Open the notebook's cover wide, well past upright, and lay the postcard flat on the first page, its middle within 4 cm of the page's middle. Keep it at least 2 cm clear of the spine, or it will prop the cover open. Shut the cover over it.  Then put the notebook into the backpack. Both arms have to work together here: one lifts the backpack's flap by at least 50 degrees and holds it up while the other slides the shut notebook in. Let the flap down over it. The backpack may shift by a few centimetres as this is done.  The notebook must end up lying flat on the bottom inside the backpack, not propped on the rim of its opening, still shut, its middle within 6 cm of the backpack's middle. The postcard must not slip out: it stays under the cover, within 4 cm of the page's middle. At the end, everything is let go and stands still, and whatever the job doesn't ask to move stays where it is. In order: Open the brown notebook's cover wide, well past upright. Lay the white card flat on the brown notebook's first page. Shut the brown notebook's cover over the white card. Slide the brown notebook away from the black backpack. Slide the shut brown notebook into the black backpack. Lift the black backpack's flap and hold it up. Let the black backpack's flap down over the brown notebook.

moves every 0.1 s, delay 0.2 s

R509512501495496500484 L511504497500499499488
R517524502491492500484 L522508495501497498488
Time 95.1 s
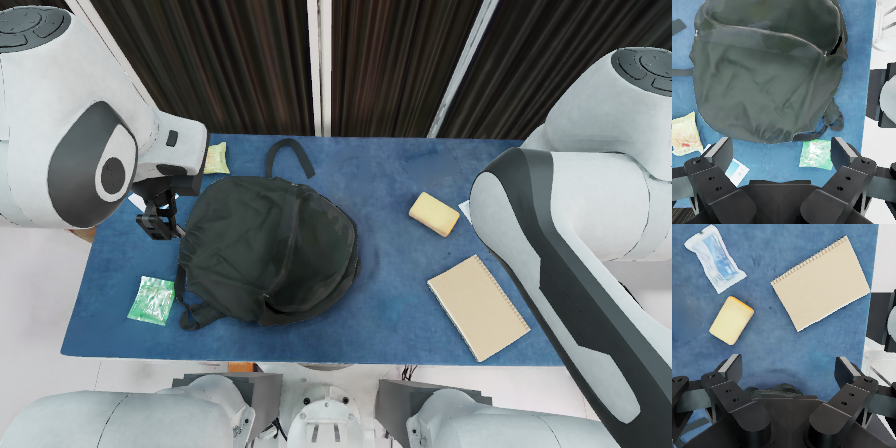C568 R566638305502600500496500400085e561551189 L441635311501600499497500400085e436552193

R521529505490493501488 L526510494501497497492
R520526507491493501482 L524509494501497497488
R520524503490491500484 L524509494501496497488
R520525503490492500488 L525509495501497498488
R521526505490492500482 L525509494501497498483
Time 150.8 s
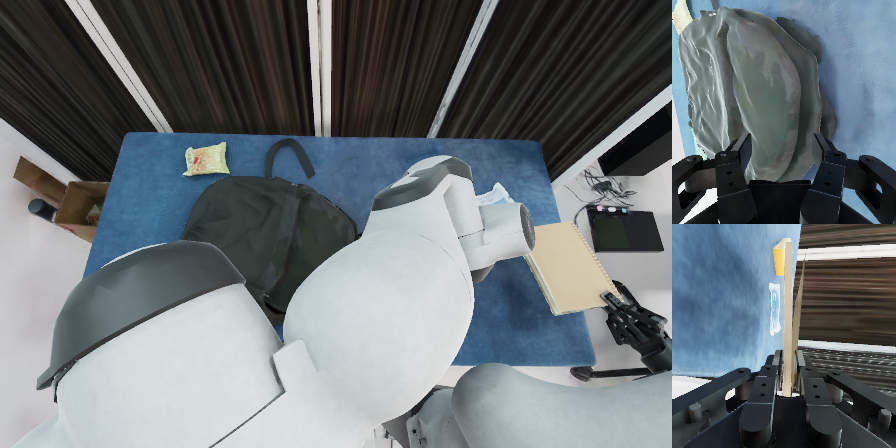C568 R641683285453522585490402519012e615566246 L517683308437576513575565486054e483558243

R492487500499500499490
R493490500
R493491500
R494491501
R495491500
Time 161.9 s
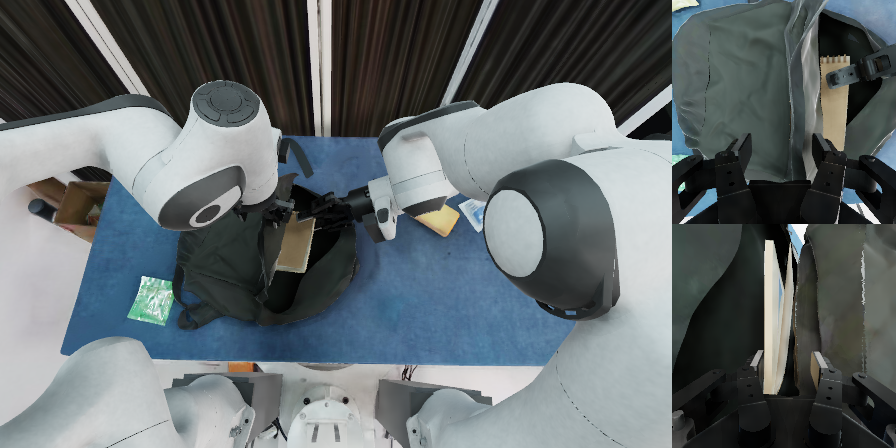C568 R485690328408535483463407506043e558565278 L466662318493600501598508482054e404551230

R492513498505498486500
R500512498504498489500
R502510501505498488500
R501512500507498484500
R499511499508498483500
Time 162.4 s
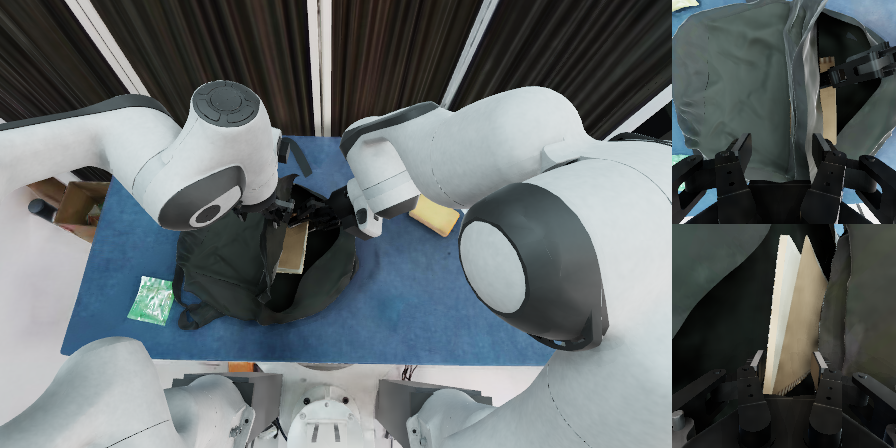C568 R480697328420558484442419494043e551563275 L466662318493600501598508482054e404551230

R502508499505499485500
R504505500502500489500
R511498502501500495500
R514491502
R515486501
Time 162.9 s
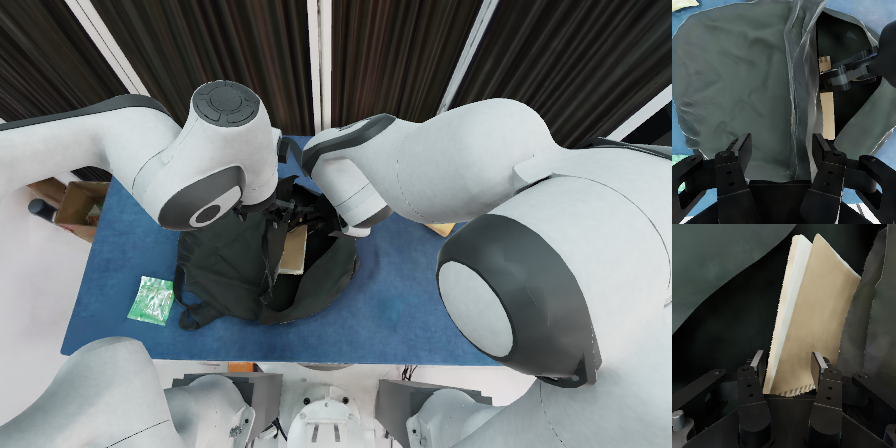C568 R481701328436576488425435486043e545561270 L466662318493600501598508482054e404551230

R514485500
R520476502
R529465503
R539462505499497500500
R542469504499495499500
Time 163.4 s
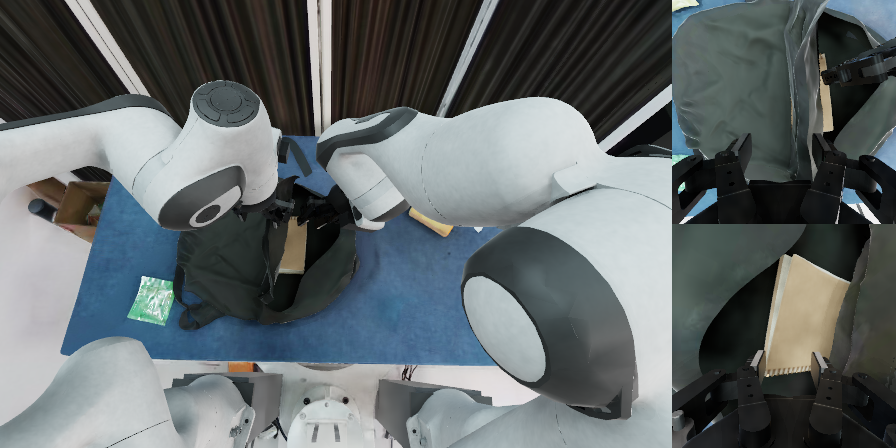C568 R489693330437577489425436486043e549557265 L466662318493600501598508482054e404551230

R539484505499494499500
R534489505500494500500
R529493504499494500500
R518495502499496499500
R514496502500497499500
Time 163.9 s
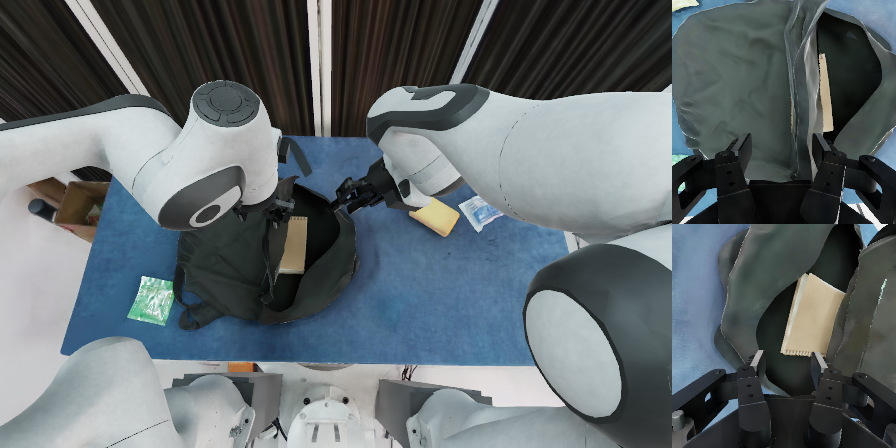C568 R506681333438576484426436480043e556551258 L466662318493600501598508482054e404551230

R513497501500497499500
R517496502500497500500
R515496502
R510498501500498500500
R507499500
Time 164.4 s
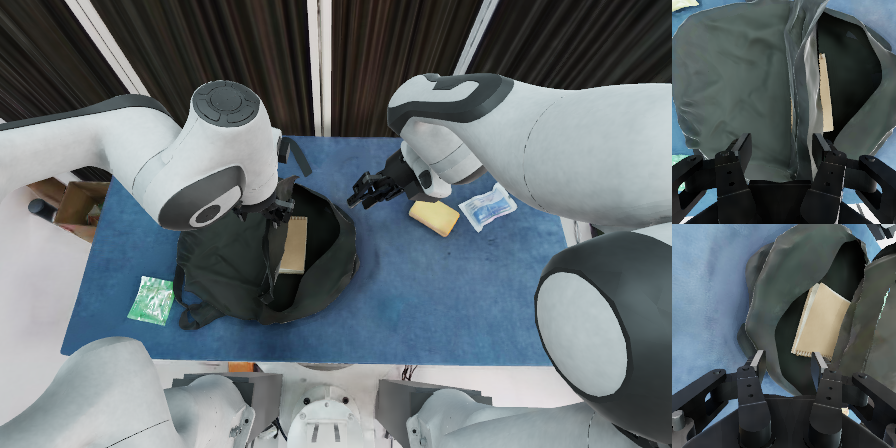C568 R516679335439576480427436476043e559551258 L466662318493600501598508482054e404551230

R508498501500498500500
R509498501
R509499501499498499500
R507499501
R504500501
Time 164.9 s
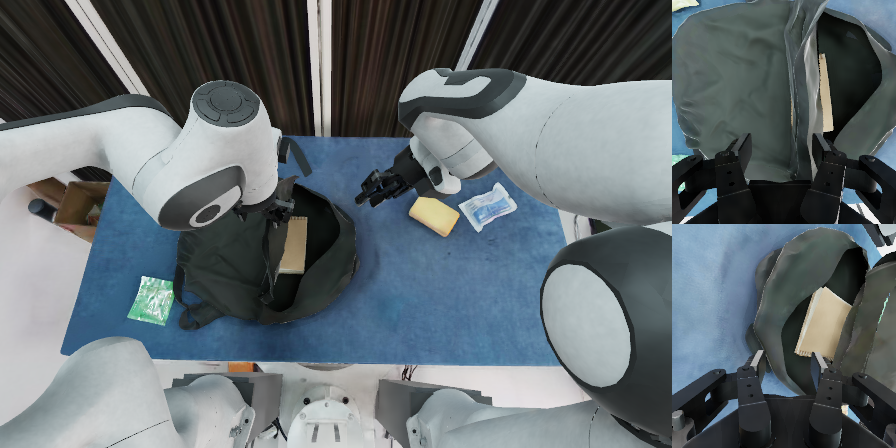C568 R519678335439576479428435474043e560552258 L466662318493600501598508482054e404551230

hold
hold
hold
hold
hold
hold
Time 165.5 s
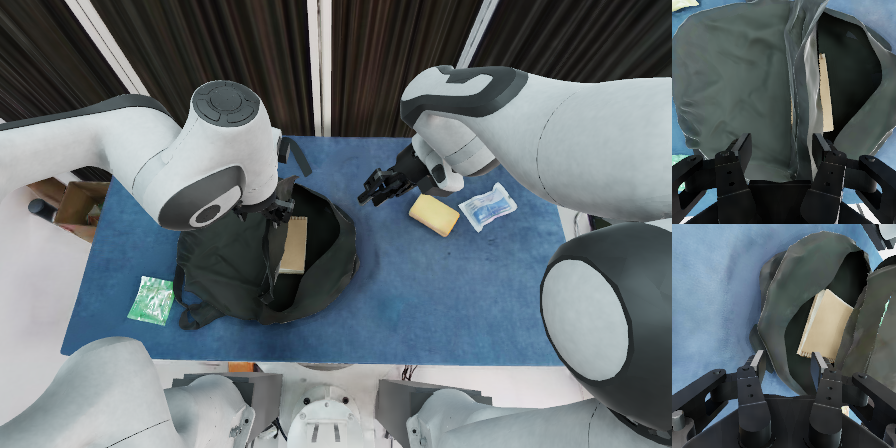C568 R521678336440577477428436473043e560552259 L466662318493600501598508482054e404551230

hold
hold
R514496505500502500500 L506500498501500504500
R527492510500504500500 L513499497502500509500
R533490511501505501500 L517499497502500512500
R530490510500504501500 L520502498502500512500
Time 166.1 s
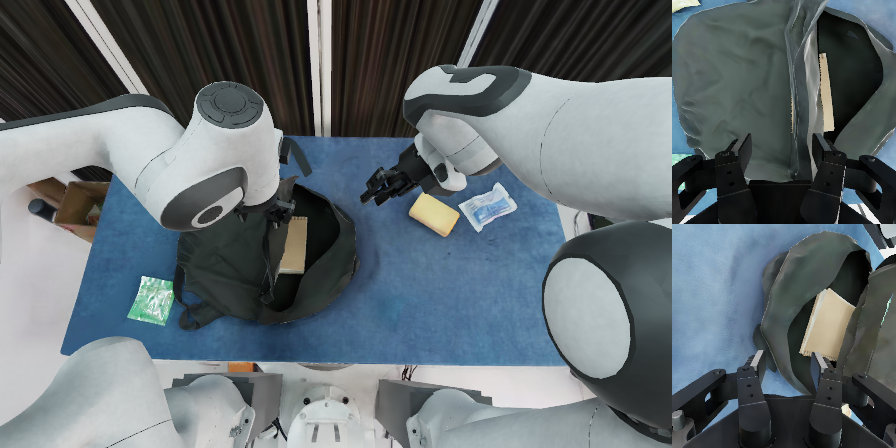C568 R524677337440577478427436475043e561552259 L467662317489599502598511482054e406550230

R527492510500504500500 L519504498502499510500
R527491511500504500500 L519505496502499509500
R530491511500504500500 L520506496502500509500
R530492511500504500500 L519507497501500509500
R528492512500504500500 L519508497501499509500
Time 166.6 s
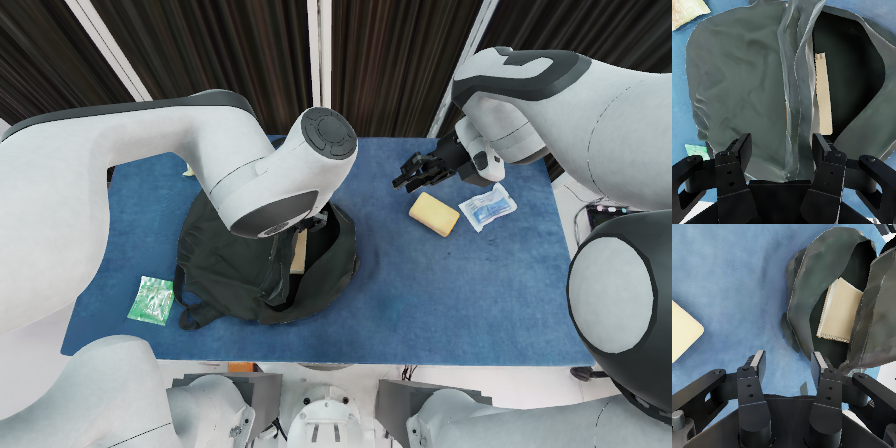C568 R540673343438577484426436481043e565551258 L476663316470595506594531483054e423545237

R529492511500505500500 L519510496501499509500
R530492511500505500500 L518511496502500509500
R529492511500504500500 L517511496502500508500
R529492511499504501500 L517512497502499508500
R529492513500504500500 L516513498501499508500
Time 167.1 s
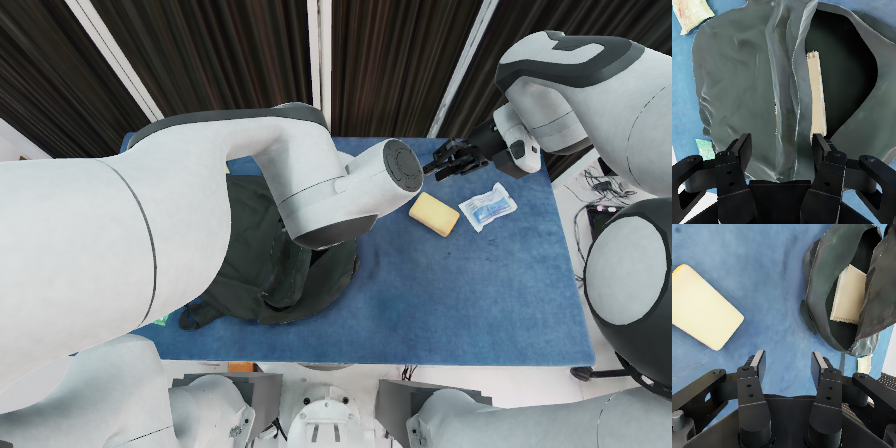C568 R556668348437577490424436488043e569552259 L485669314454589509587546483054e441544242

R528492512500504500500 L515513498501500508500
R515495506 L518517496501500507500
R502499501 L520520495501499506500
R497501500 L521525496501499506500
L521525497501500505500
